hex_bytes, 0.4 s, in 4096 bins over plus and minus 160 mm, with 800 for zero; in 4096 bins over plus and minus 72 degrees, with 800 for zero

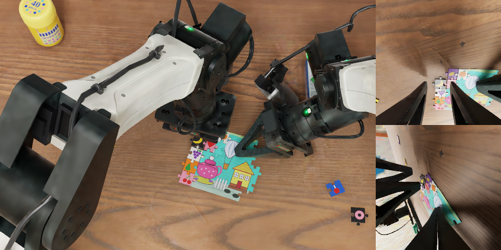R 41 838 323, -81 57 -15, 56 82 7, 0. L -28 823 350, 1 100 3, 95 0 -30, 35. Camera 850, -5 92 40, 100 5 0

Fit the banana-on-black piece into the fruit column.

7FD7FE805800800800FFF7FA801806800800800A09
